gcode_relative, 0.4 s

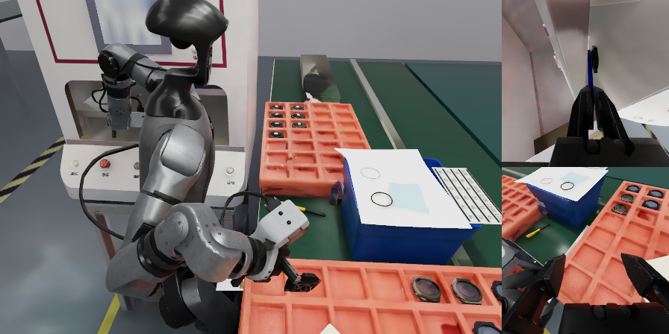R 168 -284 182, 76 31 -58, 34 -94 -5, 80. L -233 448 112, -25 88 -41, -8 -44 -89, 5. Camera 33 -637 606, 14 82 -55, 99 -16 0

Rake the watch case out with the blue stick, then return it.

T2 G91 G1 X-0.9 Y-7.5 Z-0.3 A-0.4 B0.1 C-0.3 S0.0
